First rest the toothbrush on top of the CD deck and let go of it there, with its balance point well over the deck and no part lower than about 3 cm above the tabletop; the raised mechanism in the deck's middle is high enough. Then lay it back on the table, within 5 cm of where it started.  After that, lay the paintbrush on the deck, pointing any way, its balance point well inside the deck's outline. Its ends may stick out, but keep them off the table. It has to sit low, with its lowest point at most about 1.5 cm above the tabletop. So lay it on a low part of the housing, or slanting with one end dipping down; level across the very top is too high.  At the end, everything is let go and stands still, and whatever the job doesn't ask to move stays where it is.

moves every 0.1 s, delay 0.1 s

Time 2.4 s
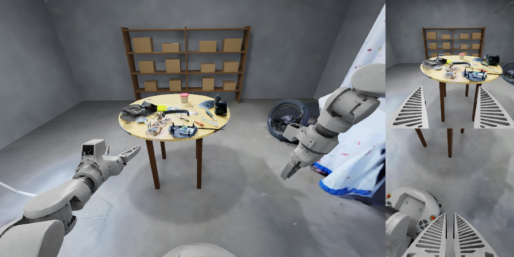C530 R592619360491598520592501539016e629533281 L427595379502525597600499498118e432595217 E500530

hold
B505502500
B509504500
B513506500
B517508500
B519510500
B520510500
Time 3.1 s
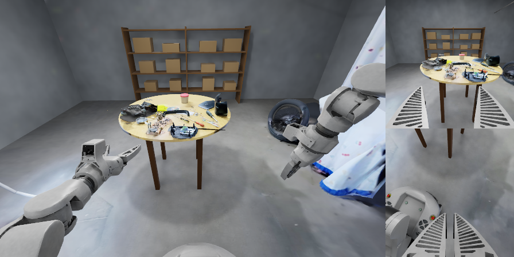C531 R592622359491598520592500539016e629536280 L427598378502525597600499498118e432598215 E500530

B520511500
B520510500
B520510501
B520510500
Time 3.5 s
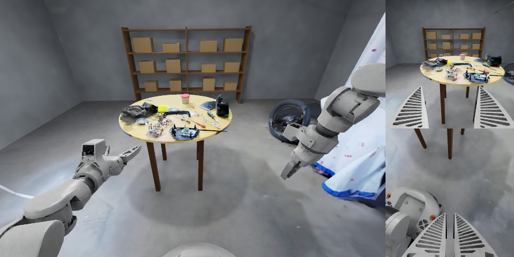C530 R593622366491598520592500539016e630536287 L428598385503525597600499498118e433599223 E500530

B520510500
B519510500
B519510500
B519510500
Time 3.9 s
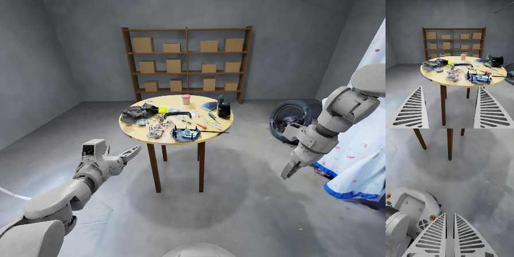C531 R592622357491598520592500538016e629537278 L427598377503525597600499497118e431599215 E500530

B520510500
B520511500
B520511500
B520511500
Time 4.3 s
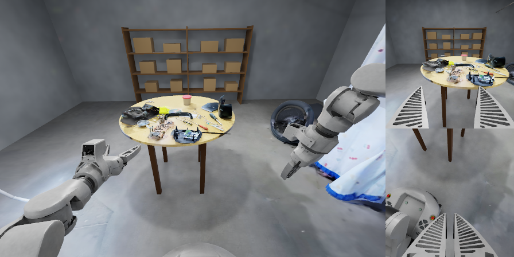C531 R593623359491598520592500539016e630537280 L428599378502525597600499498118e433599216 E500530

B520510500
B520510500
B520510500
B520510500
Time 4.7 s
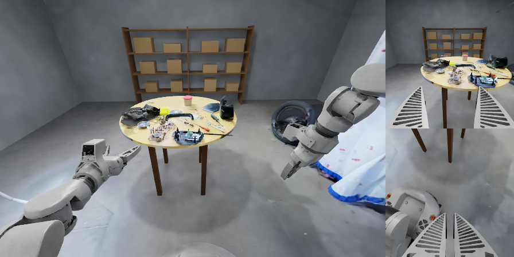C531 R590625360491598520592500539016e627539282 L425601380502525597600499498118e430601218 E500530

B519510500
B519510500
B519510500
B519510500
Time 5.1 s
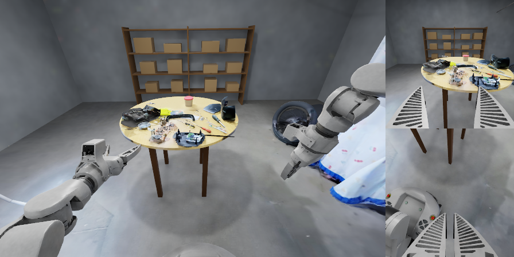C530 R594618360491598520592500540016e632533281 L429595378502525597600499499118e435595216 E500530

B520510500
B520511500
B520511500
B520511500
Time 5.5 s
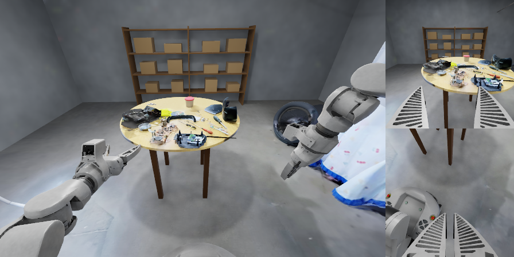C531 R591624360491598520592500540016e628539281 L426600378502525597600499498118e432601216 E500530

B520510500
B520510500
B520510500
B520510500
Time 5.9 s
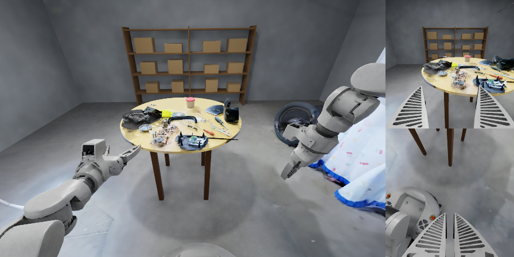C531 R591622359491598520592500539016e628537280 L427598379502525597600499498118e431599216 E500530

B520510500
B519510500
B519510500
B519510500
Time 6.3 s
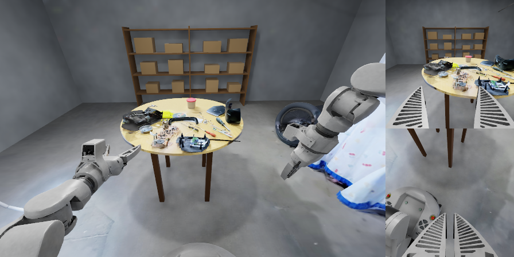C531 R594621358491598520592500539016e631535279 L429597377502525597600499498118e434598215 E500530

B520510500
B520510500
B520511500
B520511500
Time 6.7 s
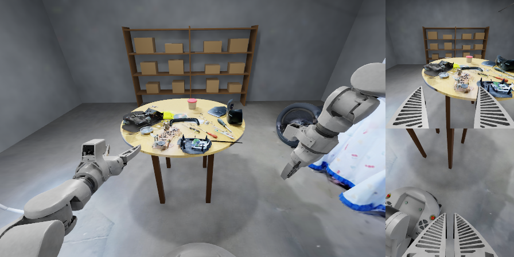C530 R593618362491598520592500539016e631532283 L428594380502525597600499498118e434595218 E500530

B520511500
B520510500
B520510500
B519510500
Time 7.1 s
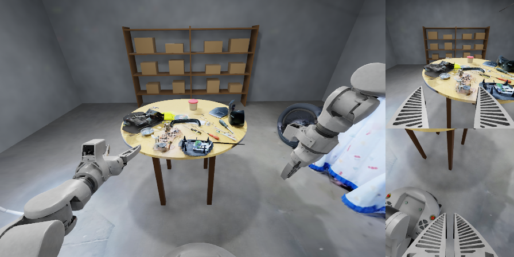C531 R593623361491598519592500540016e630537283 L427599379501525597600499499118e434600217 E500530

B519510500
B519510500
B520510500
B520510500
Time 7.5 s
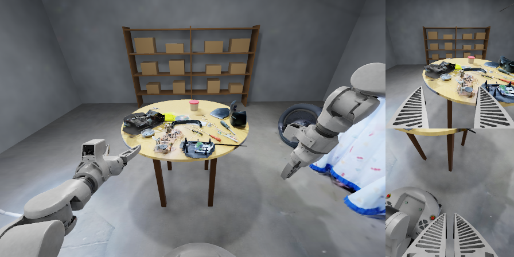C530 R593622360491598520592500539016e630536281 L429598380503525597600499497118e432598218 E500530

B520510500
B520510500
B520510500
B520510500
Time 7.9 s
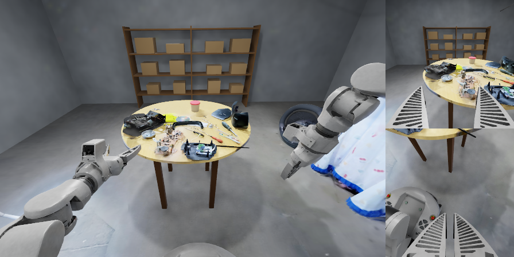C530 R593619357491598520592500538016e629534278 L428595378503525597600499497118e431596216 E500530

B520511500
B519511500
B519511500
B519510500
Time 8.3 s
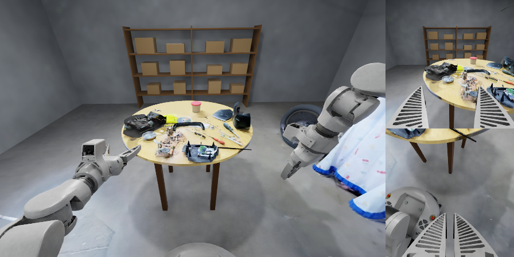C532 R590624361491598520592500539016e628538282 L425600380502525597600499498118e430600218 E500530

B520510500
B520510500
B520510500
B520510500
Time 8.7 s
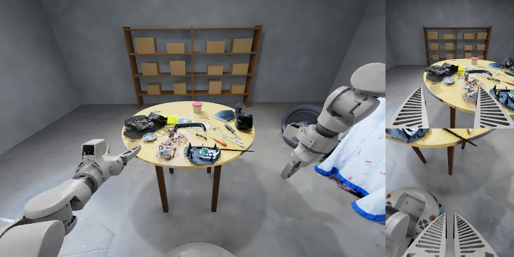C531 R592622360491598520592500539016e629536282 L427598379502525597600499498118e432598217 E500530

B520510500
B520510500
B520510500
B519510500
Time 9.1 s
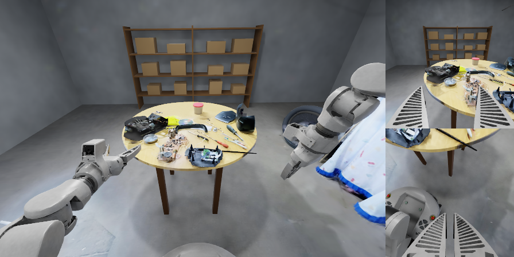C531 R592623359491598520592500539016e629538280 L427599377502525597600499498118e432600215 E500530

B519511500
B519511500
B520511500
B520510500
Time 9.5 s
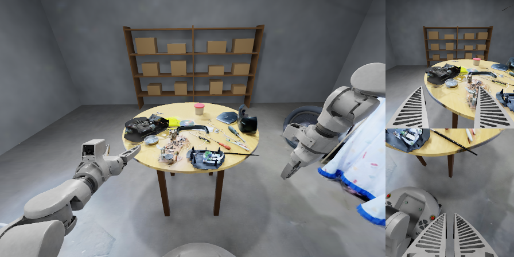C530 R593624359491598520592500540016e631538280 L428600378502525597600499498118e434601216 E500530

B520510500
B520510500
B520510500
B520510500
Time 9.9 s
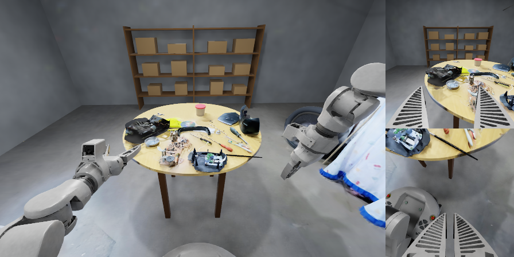C530 R596622364491598520592500539016e633536286 L431598383502525597600499498118e436598221 E500530

B520510500
B520510500
B519510500
B519510500
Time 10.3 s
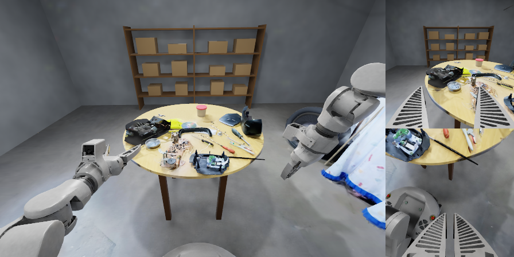C531 R592622358491598520592500539016e629536279 L427598378503525597600499498118e431598216 E500530

B519510500
B519511500
B520511500
B520511500
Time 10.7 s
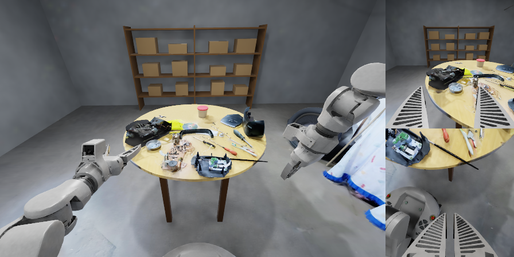C531 R594622359491598520592500539016e631536280 L429598378502525597600499498118e434598216 E500530

B520510500
B520510500
B520510500
B520510500
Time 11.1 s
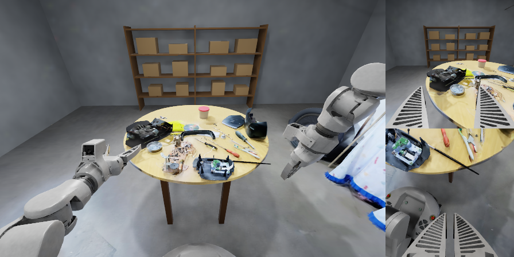C530 R593623358491598520592500538016e629537278 L428599378503525597600499497118e431599216 E500530

B520510500
B520510500
B520510500
B519510500
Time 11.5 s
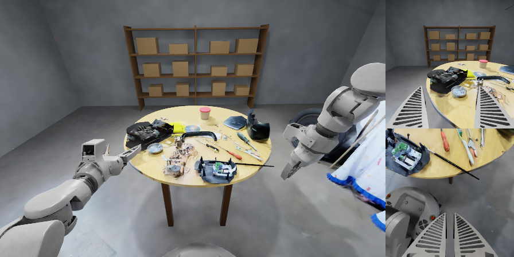C530 R593624360491598520592500539016e630538281 L428600380503525597600499497118e433600218 E500530

B519510500
B519510500
B519510500
B520511500
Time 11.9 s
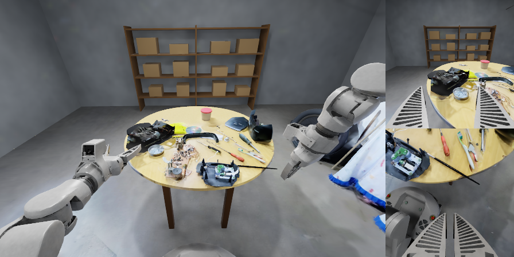C531 R595619361491598519591500540016e633534282 L430595378501525597600499499118e437596216 E500530

B520511500
B520511500
B520510500
B520510500
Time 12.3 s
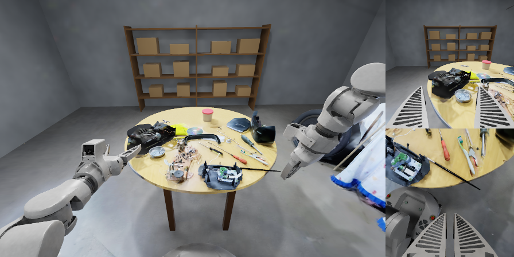C531 R594619358491598520592500539016e631534279 L429595378503525597600499497118e433596216 E500530

B520510500
B520510500
B520510500
B520510500
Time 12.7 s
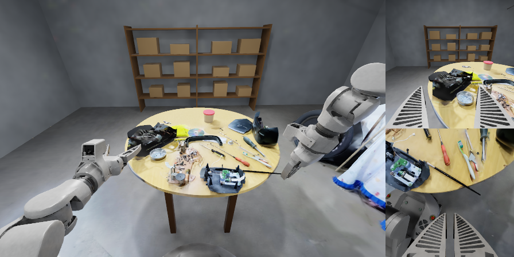C531 R592621361491598519592500540016e630536282 L427597379501525597600499499118e434598217 E500530

B519510500
B519510500
B519511500
B520511500
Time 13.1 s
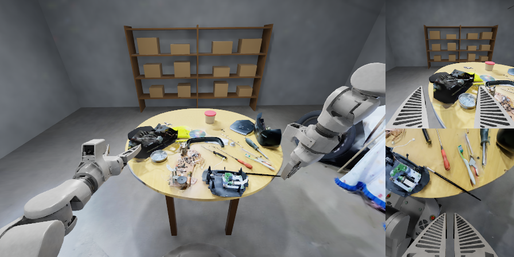C531 R591623359491598520592500539016e628538280 L426599378502525597600499498118e430600216 E500530

B520511500
B520510500
B520510500
B520510500
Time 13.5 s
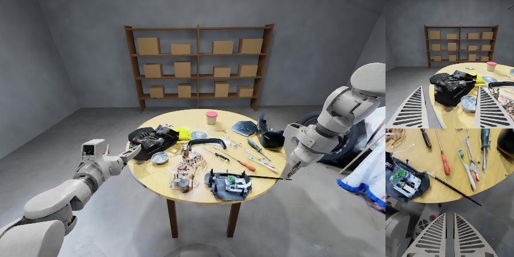C530 R590619360491598520592500538016e626533281 L425595380503525597600499497118e429596218 E500530

B520510500
B520510500
B520510500
B519510500
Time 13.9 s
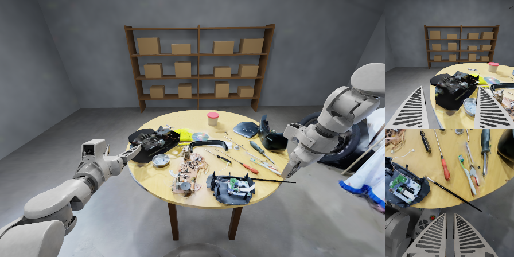C530 R590621359492598520593500538016e626536279 L426597381504525597600499496118e428598219 E500530

B519510500
B519510500
B519510500
B520510500
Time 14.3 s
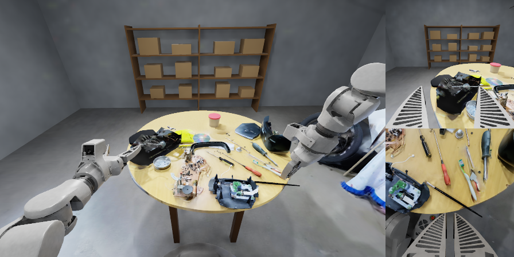C531 R592623360491598520592500539016e629537281 L427599379502525597600499498118e432599217 E500530

B520511500
B515508500
B511506500
B507504500
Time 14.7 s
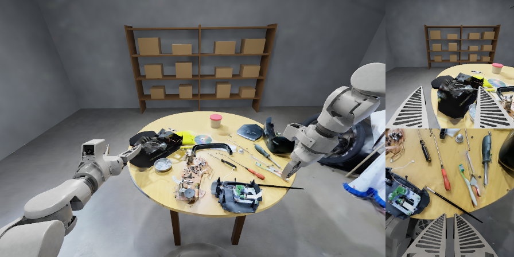C531 R593623357491598520592500539016e630537278 L428599377502525597600499498118e432599214 E500530

hold
hold
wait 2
R504502509499497499500
R508505519498493498500
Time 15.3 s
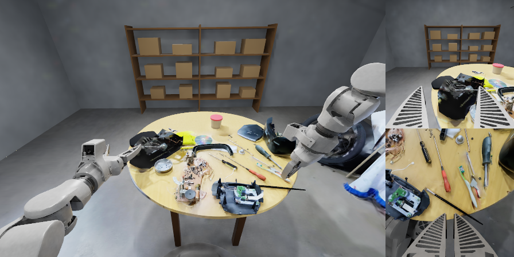C531 R593624357492598519592500540016e629536279 L428599376502525597600499498118e432599214 E500530

R508499533498489498500
R508498539498487498500
R505502528497489498500
R505505529497488498500e484486527
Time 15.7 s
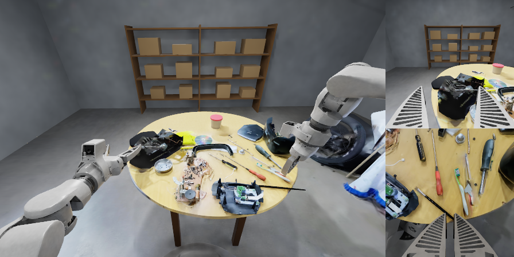C531 R599626367493599513586499552016e625534288 L428599376502525597600499498118e432599214 E500530

R506505532497488498500e482485527
R506498536499489498500
R501498523500493499500
R500505512500496499500
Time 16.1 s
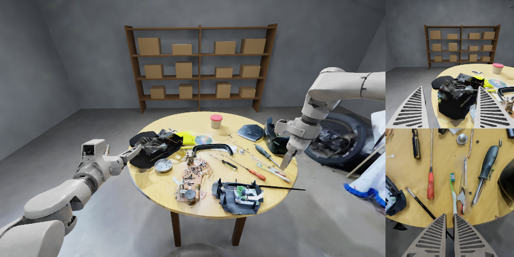C531 R602629377494600508577500563016e619530298 L428599376502525597600499498118e432599214 E500530

R501511508500497499500
R502514506499497499500
R502514503498497500500
R501511502
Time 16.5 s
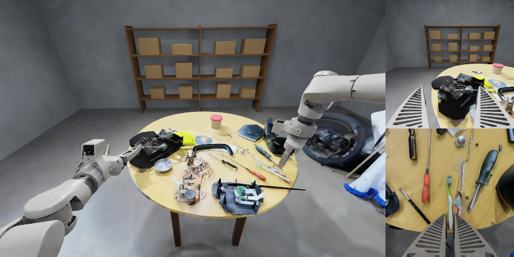C531 R603631381495600507575499566016e616531301 L428599376502525597600499498118e432599214 E500530

R500507500
R500507499
R500508498
R500508498
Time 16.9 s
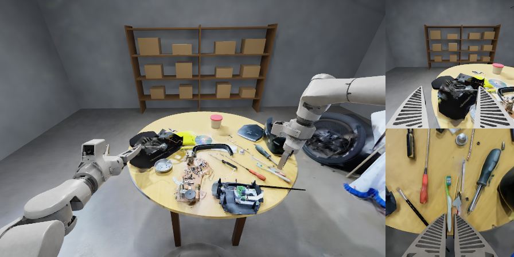C531 R603634381495600507574500567016e615532302 L428599376502525597600499498118e432599214 E500530

R500508499
R500507500
R499506500
R498504500
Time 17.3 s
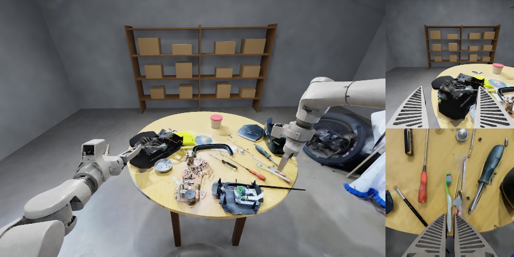C531 R604636381495600506574499567016e615533302 L428599376502525597600499498118e432599214 E500530

R498503500
R498502500
R498501500
R498501500
R498501500
R498501500
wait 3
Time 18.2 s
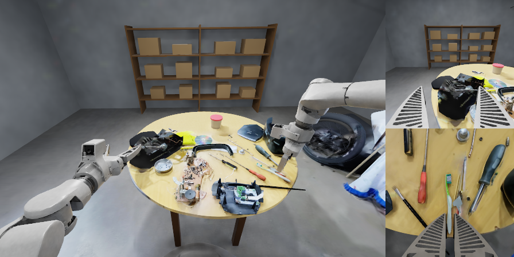C531 R603637381495600506574499567016e614534302 L428599376502525597600499498118e432599214 E500530

hold
R500507499500499500500
R500512499
R500513499
R499508499
R499506499
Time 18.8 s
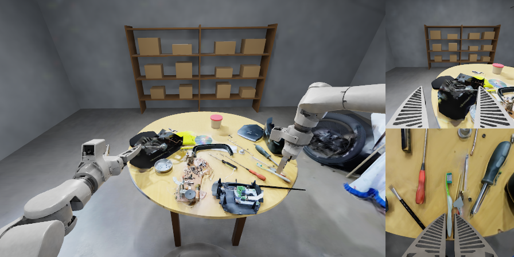C531 R603640381495600506573499568016e614535302 L428599376502525597600499498118e432599214 E500530

R500506500
R500507500
R500506500
R500505499
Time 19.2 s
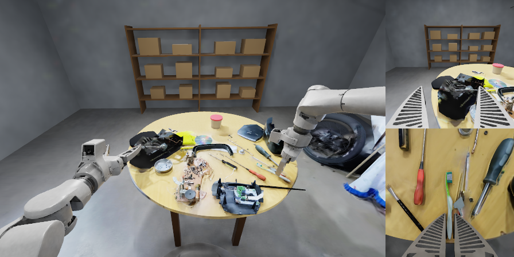C531 R603643381495600506573499568016e614536302 L428599376502525597600499498118e432599214 E500530

R500505499
R500505500
R500504500
R500502500
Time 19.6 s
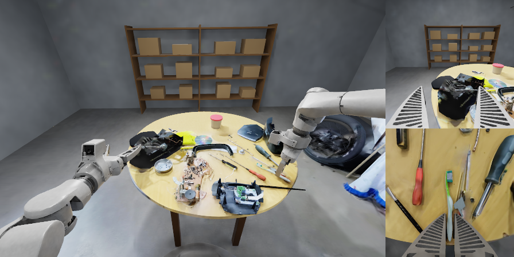C531 R603645381495600506573499568016e614537302 L428599376502525597600499498118e432599214 E500530

hold
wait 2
R500500500500500499495
R500500500500500499495
R500500499500500500494
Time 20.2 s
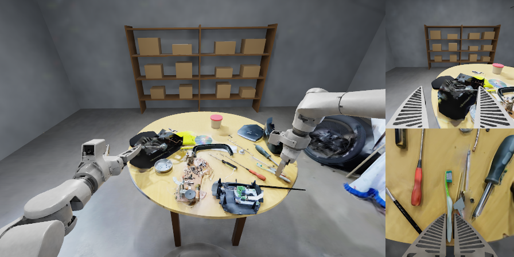C531 R603645381495600506573499568013e613538302 L428599376502525597600499498118e432599214 E500530

R500500499500500500495
R500500499500500500495
R500500500500500500495
R500500500500500500495
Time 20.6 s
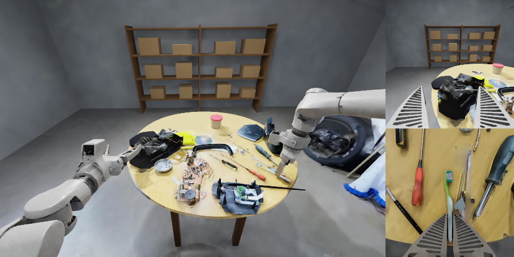C531 R603645381495600506573499568009e613537302 L428599376502525597600499498118e432599214 E500530

R500500500500500500495
R500491500500500500506
R500482500
R501465500
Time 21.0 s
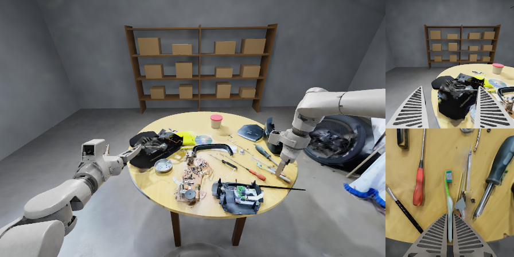C531 R602644381495600506573499568009e614536302 L428599376502525597600499498118e432599214 E500530

R503454500
R490456495501507499500
R476464487501513499500
R470482480500515499500
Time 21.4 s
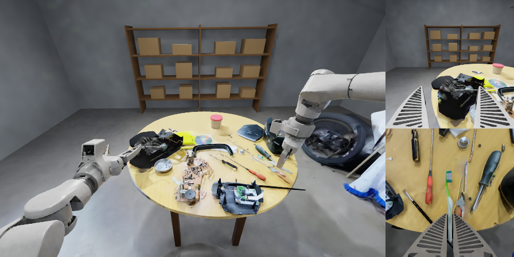C531 R598628379495600507578499563009e615530302 L428599376502525597600499498118e432599214 E500530

R473497477499514499500
R480507475498512499500
R477499482500513499500
R472495485501515499500e502487498
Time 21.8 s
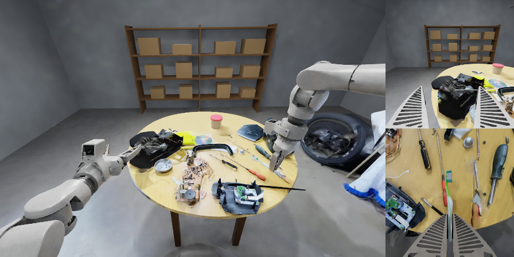C531 R587627371496600507588501548009e615529302 L428599376502525597600499498118e432599214 E500530

R474497483500514498500e503484497
R470495485501516498500
R468493486502517499500
R472494488502514499500
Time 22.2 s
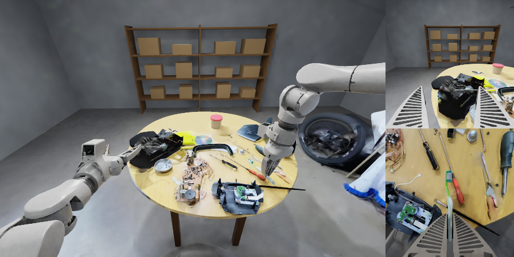C531 R575627363498600506595500531009e616525301 L428599376502525597600499498118e432599214 E500530

R474495489502513499500
R472497487502514499500e500480498
R474497487501512500500e498478500
R472492492502511500500
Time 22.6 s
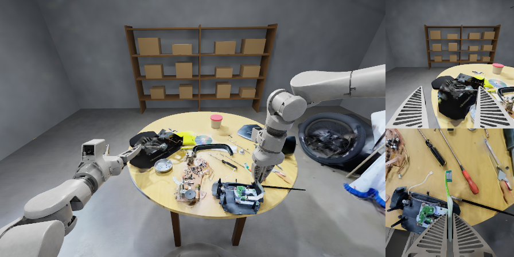C531 R563627355500600506599500512009e618521299 L428599376502525597600499498118e432599214 E500530

R471495488502513499500
R474499486501512499500
R479504488501510500500e491482506
R484507491501508500500e489480508
